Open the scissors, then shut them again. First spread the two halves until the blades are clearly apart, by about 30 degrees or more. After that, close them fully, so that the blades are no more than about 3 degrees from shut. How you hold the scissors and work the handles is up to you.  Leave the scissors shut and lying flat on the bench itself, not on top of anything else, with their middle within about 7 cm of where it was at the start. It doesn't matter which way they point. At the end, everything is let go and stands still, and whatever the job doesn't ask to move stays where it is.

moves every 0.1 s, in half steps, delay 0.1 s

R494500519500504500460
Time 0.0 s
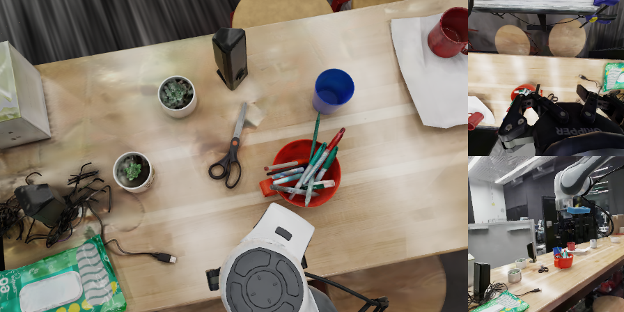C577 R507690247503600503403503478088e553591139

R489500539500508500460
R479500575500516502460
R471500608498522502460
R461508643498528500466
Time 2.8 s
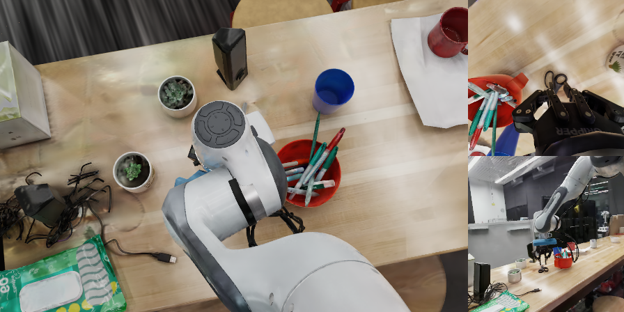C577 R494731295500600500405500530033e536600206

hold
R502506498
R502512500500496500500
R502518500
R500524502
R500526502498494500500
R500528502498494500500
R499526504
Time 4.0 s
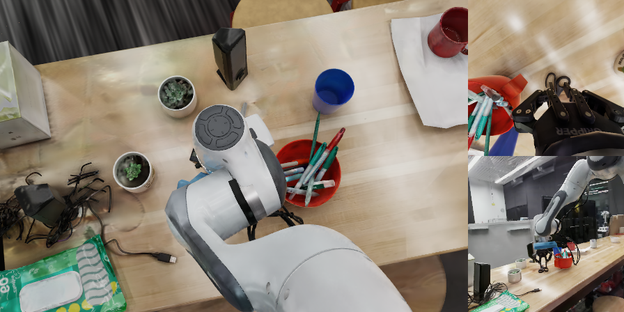C577 R494736294501600499404501529033e536602209

R497522503
R497518503
R497514503
R499510506
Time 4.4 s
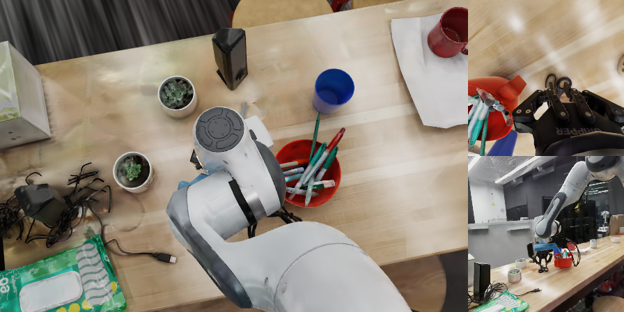C577 R494739294501600499404501528033e535603210

R499506506
R499506506
R497506503
R497508503
R497508503
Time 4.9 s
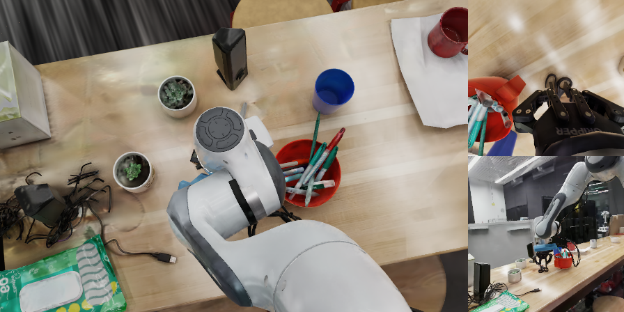C577 R494739295501600499404501528033e535603211

R500506502
R500506502
R500504502
R500504502
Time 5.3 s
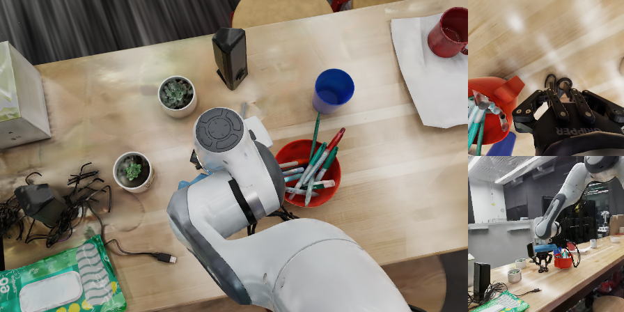C577 R494740295501600499404501528033e535603211

hold
R500504500
R500506500
R500508500
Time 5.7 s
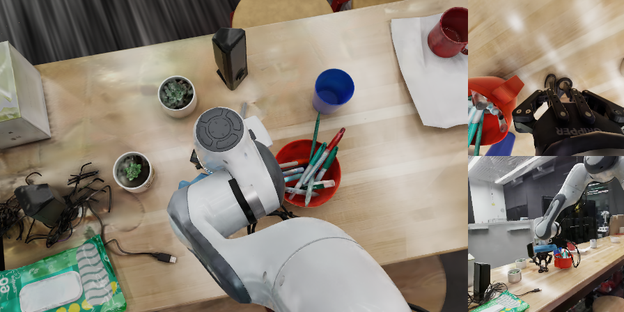C577 R494741295501600499404501528033e535604212

R500510500
R500510500
R500510500
R500510500
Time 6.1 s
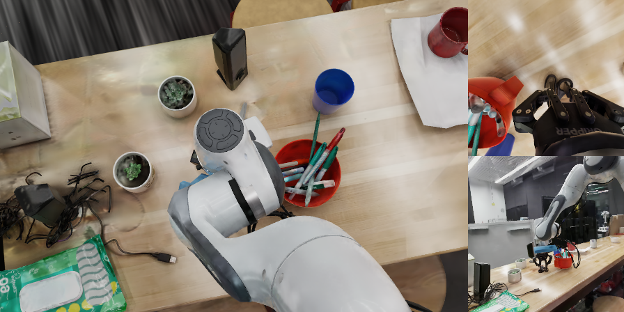C577 R494742295501600499404501527033e535604212

R500510500
R500510500
R500512500
R500514500
R500518498
R500520498
R500524498
R500500500
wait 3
R498498498500500500506
R498494498500500502506
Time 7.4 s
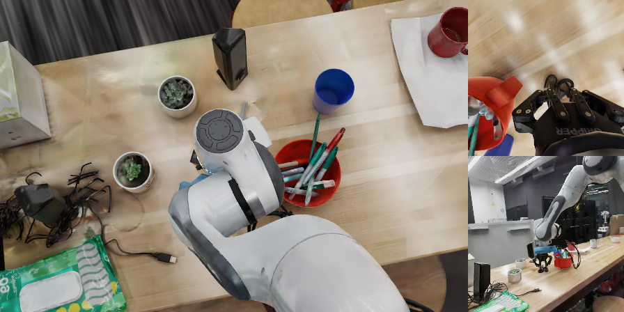C577 R494743295501600500404501527035e534605213

R496496499500500502513
R494496499500500502509
R492498498500500502515
R490500498500500502508
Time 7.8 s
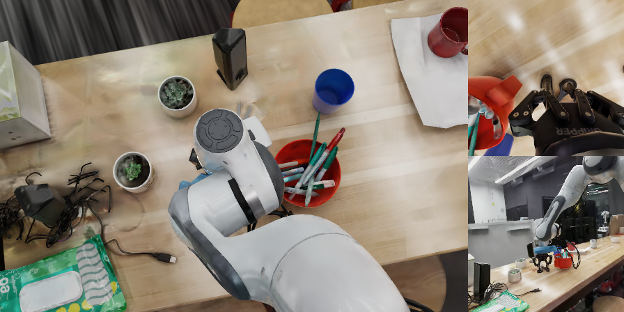C577 R494743296501600500404501527049e534605213

R488504499500500502513
R488506499500502502507
R488506499500502502513
R490506500500502500507
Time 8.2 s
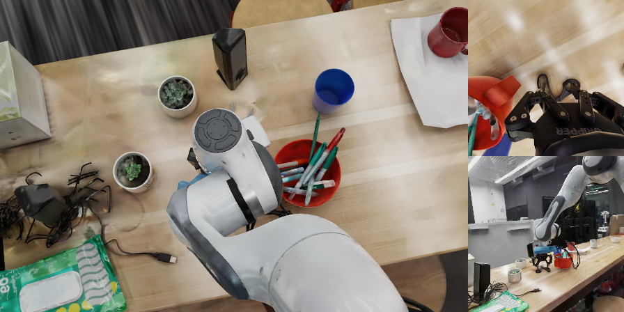C577 R493743296500600500404500527064e534605213

R490506498500502500512
R492506498500502500506
R494504499500502500505
R496504499
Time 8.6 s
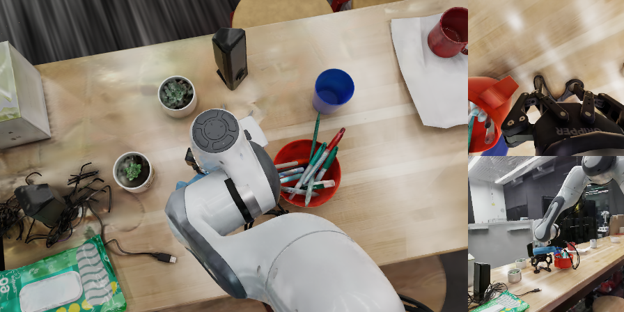C577 R492744296500600500403500526077e534606214

hold
hold
R498498500500504500495
R498492500500502500495
R498492500
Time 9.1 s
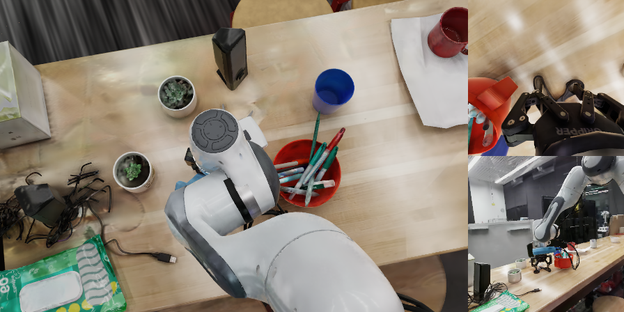C577 R492744296500600500404500527074e534606214

R500492500
R500492498
R500494498
R501494496
R501494496
R501492496500502500492
R501492496500502500492
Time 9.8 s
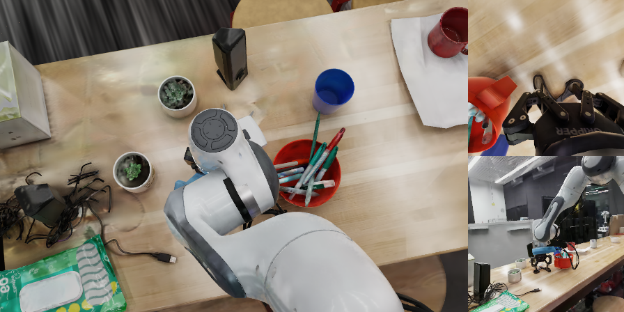C577 R491743296500600500404500527070e534606214

R503492497500502500487
R503492495498500500494
R503492495498500500486
R504494493498500500492
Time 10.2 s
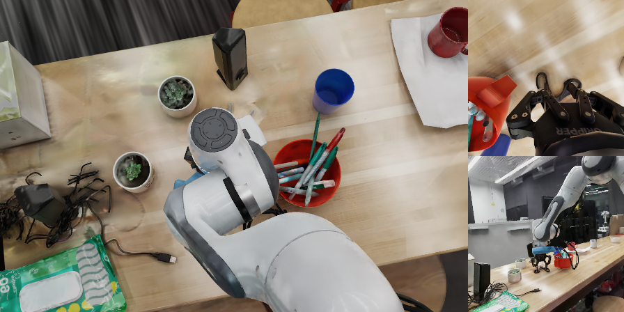C577 R491743296500600501404500527056e534606214

R504496493498500500481
R504498493498500500488
R501498494498500500476
R501500494500500500485
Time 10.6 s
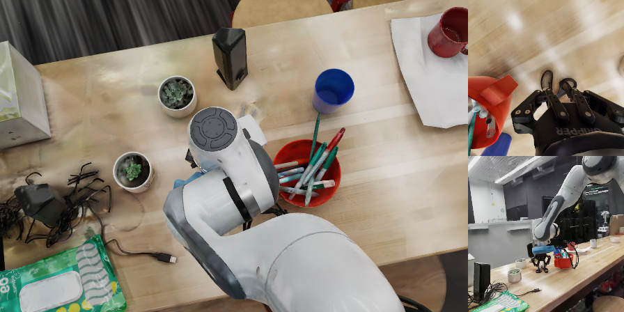C577 R492742296501600500404501527036e534605213

R501498496500500502487
hold
hold
R500500498
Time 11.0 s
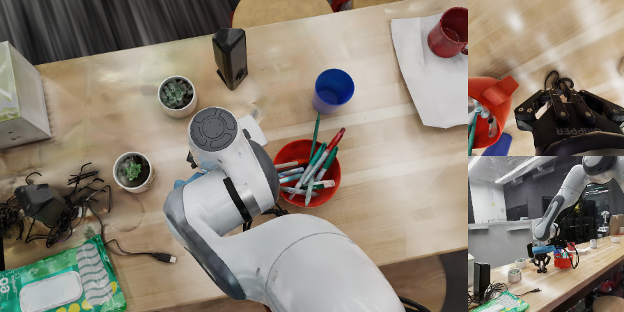C577 R492742296501600500404501528023e534605213

R500500500500500502505
R500500502500500500505
R498498502
hold
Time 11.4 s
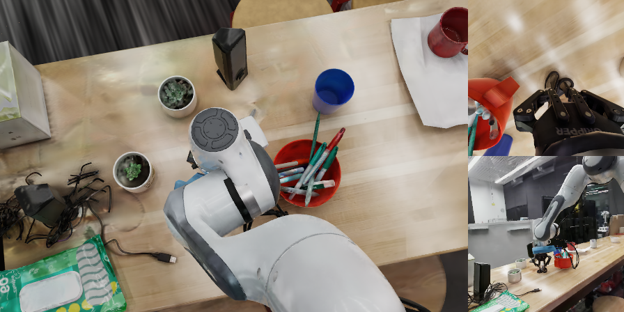C577 R492742295500600499404501528028e534605213

hold
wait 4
R502492498
R503484497
R503460497
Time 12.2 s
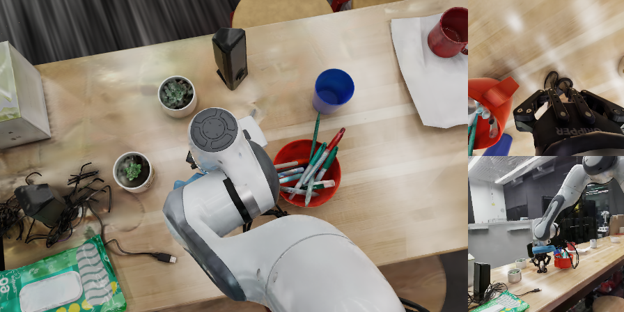C577 R492742295500600500404500528028e534604212

R503438495
R503408495
R503388495
R501382496500498502540
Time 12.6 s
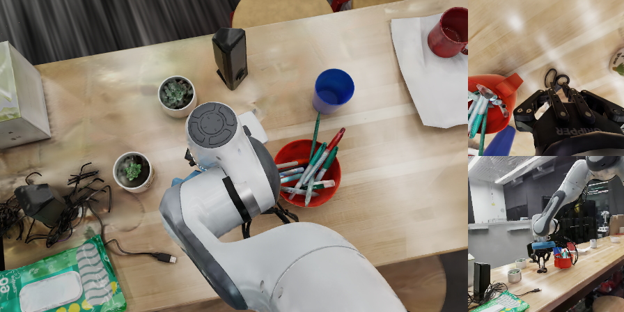C577 R492734295501600500404501528028e535601208

R501384496500498502540
R500408498500500502540
R500434500500500502540
R500466502498500502540
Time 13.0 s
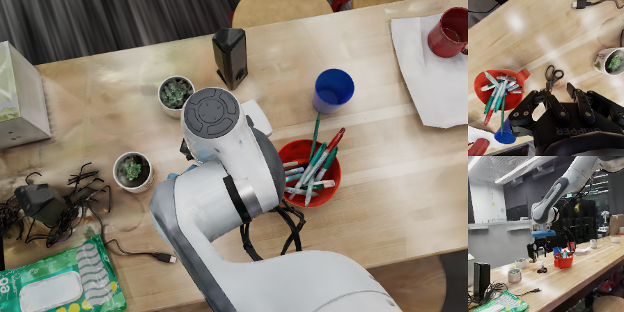C577 R492717295500600501404500527052e537596199

R499488504498500502531
R497500505498500502523
R496504507498500502514
R496504507498500502505
